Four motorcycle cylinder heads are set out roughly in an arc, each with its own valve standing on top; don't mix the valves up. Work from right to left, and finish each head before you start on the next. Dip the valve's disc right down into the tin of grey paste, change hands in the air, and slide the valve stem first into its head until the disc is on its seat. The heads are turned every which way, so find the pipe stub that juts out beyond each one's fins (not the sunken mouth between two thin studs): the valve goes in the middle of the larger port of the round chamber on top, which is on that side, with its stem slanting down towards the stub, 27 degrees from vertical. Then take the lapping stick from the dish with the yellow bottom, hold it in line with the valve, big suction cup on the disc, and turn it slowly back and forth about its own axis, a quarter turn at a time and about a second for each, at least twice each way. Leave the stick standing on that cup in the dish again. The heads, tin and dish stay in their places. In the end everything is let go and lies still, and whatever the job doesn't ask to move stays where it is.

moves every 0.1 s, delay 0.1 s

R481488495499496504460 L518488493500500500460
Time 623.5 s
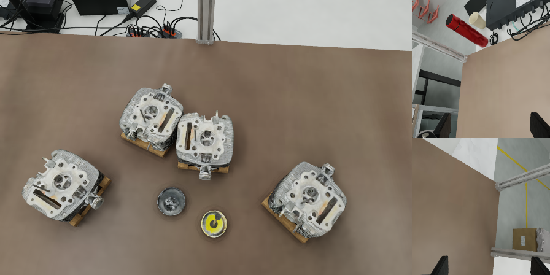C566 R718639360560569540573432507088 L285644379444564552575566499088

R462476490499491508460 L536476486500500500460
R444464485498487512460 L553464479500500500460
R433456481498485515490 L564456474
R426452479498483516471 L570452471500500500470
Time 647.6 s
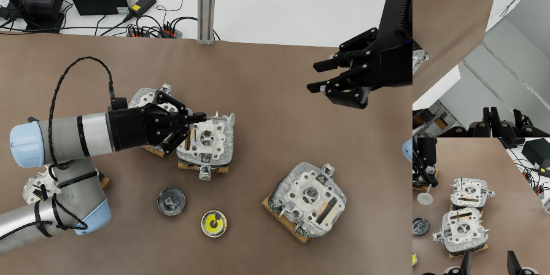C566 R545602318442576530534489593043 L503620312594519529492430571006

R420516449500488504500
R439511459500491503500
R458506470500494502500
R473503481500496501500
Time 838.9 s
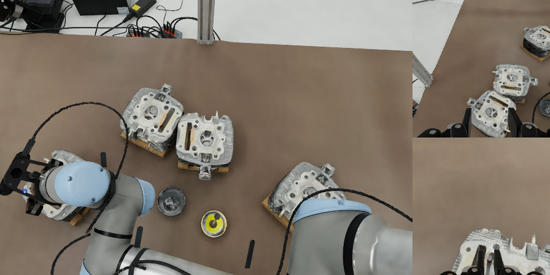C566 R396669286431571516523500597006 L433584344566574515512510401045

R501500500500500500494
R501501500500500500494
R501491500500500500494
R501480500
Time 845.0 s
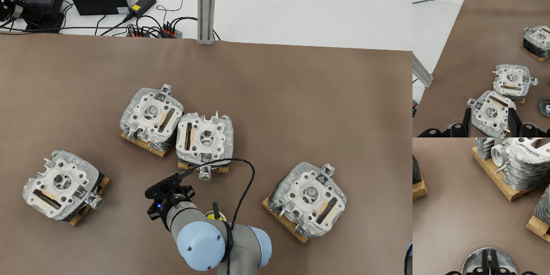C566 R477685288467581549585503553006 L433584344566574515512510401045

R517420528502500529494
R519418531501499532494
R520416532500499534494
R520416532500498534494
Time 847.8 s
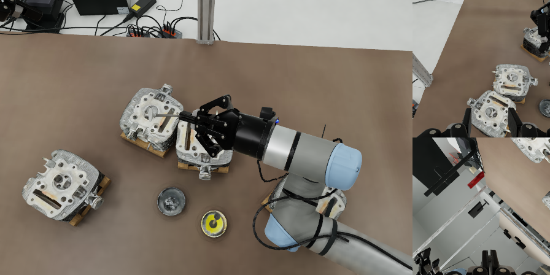C566 R491620313410519539485570431006 L433584344566574515512510401045

hold
hold
L511507494
L537525477
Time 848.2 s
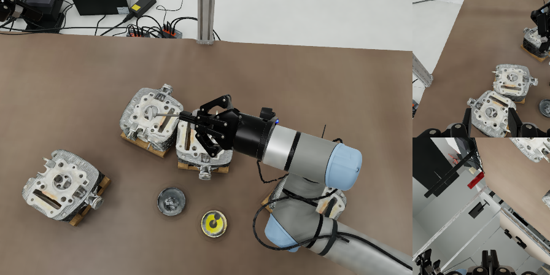C566 R491620313410519539484570430006 L433584344566574515512510401045

L570546450
L597562421
L583553429
L586551413
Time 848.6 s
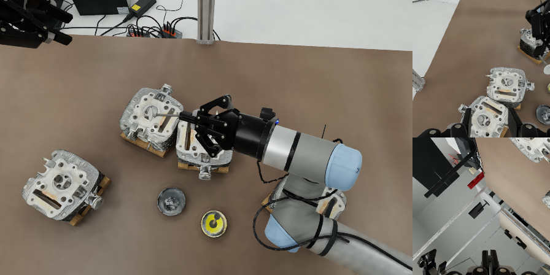C566 R491620313410519539484570431006 L449594332566574515512510401045

L576543409
L563534418
L544523438
L526513460
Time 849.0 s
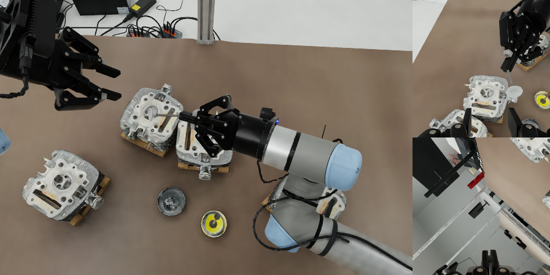C566 R491620313410519539484570431006 L467604313566574515512510401045

L514507478
L507504489
L503502495
hold
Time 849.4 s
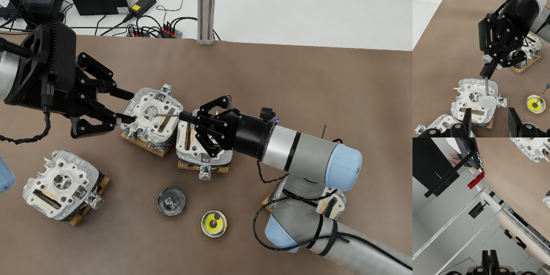C566 R491620313410519539484570431006 L470606307566574515512510401045

L498499503
L497499504
L497499504
L498499504
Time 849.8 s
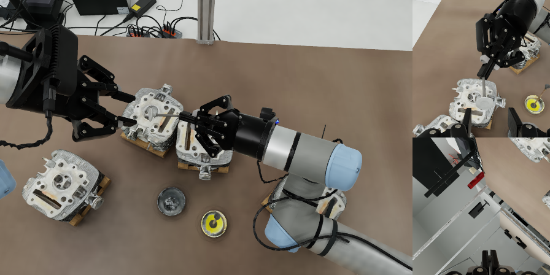C566 R491620312410519539484570431006 L470606306566574515512509401045

L498499503
L499499502
hold
hold
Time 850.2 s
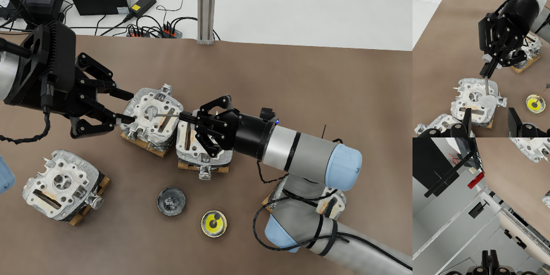C566 R491620313410519539484570430006 L470606307566574515512509401045

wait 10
L508509502
L522526506
L529535507
L525531506
L518523504
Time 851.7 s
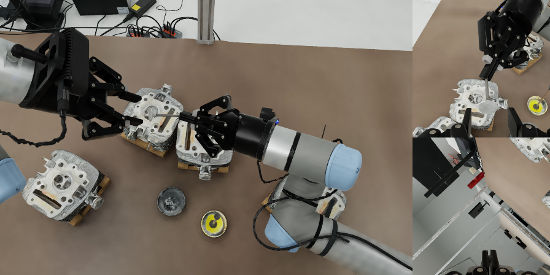C566 R491620313410519539484570431006 L475611308566574515512510401045

L510513503
L505507502
L503504501
L501502501
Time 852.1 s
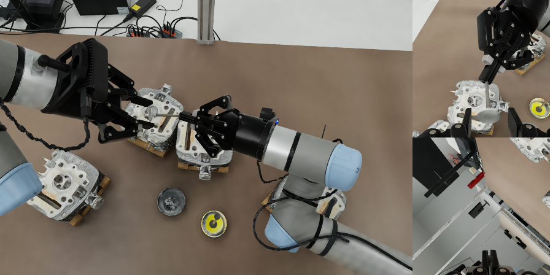C566 R491620313410519539484570431006 L477614309566574515512510401045

hold
hold
hold
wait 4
L499499500500500500460
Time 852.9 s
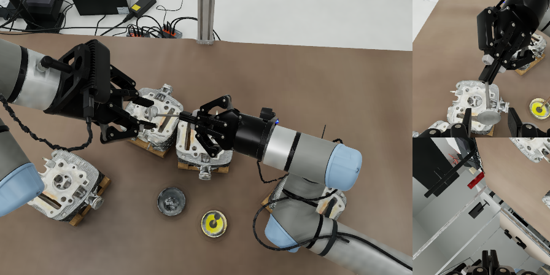C566 R491620313410519539484570431006 L477615309566574515512510401045

L499499500500500500460
L500500500500500500460
hold
L500501500500500500470
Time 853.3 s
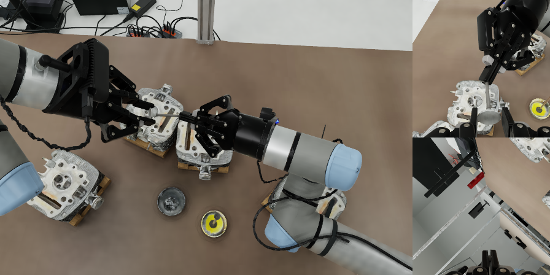C566 R491620313410519539484570431006 L477614309566574515512510401025

L500501500500500500475
L500501500500500500475
R500500500500500500538 L500501500500500500475
R500500500500500500538
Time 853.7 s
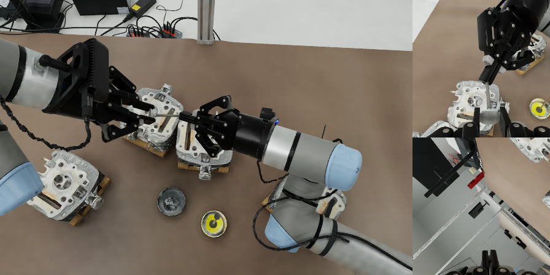C566 R491620313410519539484570431006 L477614309566574515512510401025

R501500500500500500538
R501500500500500500538
R505494498500500500525
R509488496500500500510
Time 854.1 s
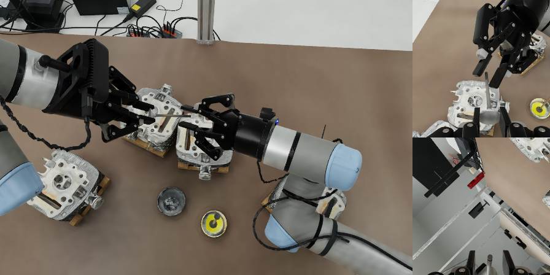C566 R491620313410519539484570431044 L477615309566574515512510401025

R523475490
R535464485
R551456488
R564451494
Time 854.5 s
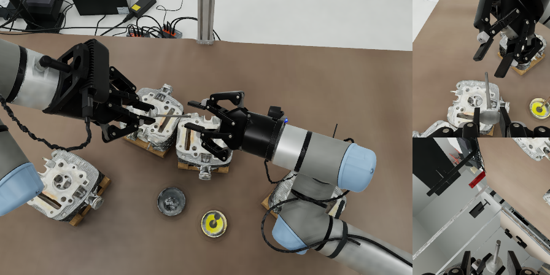C566 R497614310410519539484570431044 L477615309566574515512510401025

R573449500
R558460502
R561460504
R563459505
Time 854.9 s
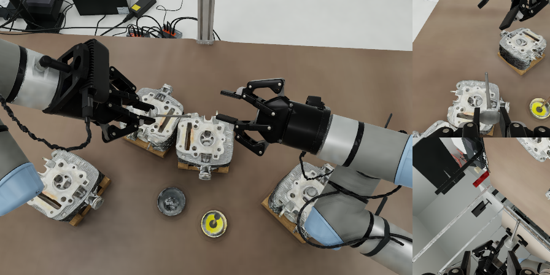C566 R512602310410519539484570431044 L477615309566574515512510401025

R570455506
R576451507
R560462505
R562461505
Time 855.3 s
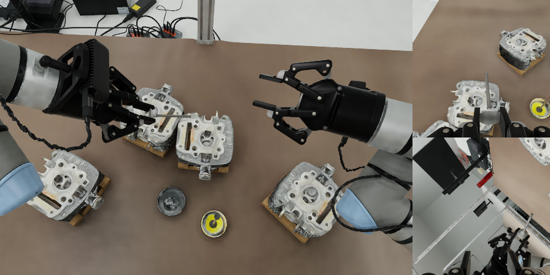C566 R529592312410519539484570431044 L477615309566574515512510401025

R554466504
R551468504
R537477502
R525485501
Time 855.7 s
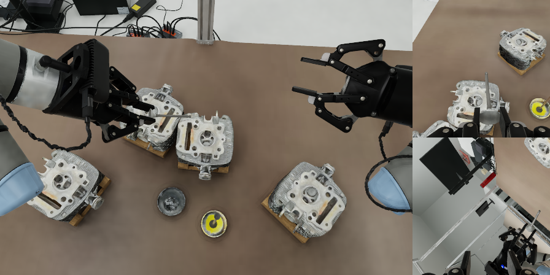C566 R541584314410519539484570431044 L477615309566574515512510401025

R514492500
R507496500
R503498499
hold
